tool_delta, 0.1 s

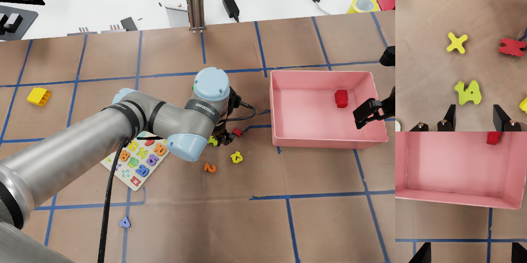R 380 557 254, 0 100 0, 100 0 4, 87. L 2 761 309, 0 100 0, 88 0 -48, 45. Camera 808, -6 91 41, 100 6 0

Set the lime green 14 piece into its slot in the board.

R500500500500500500501 L502496523500500498501
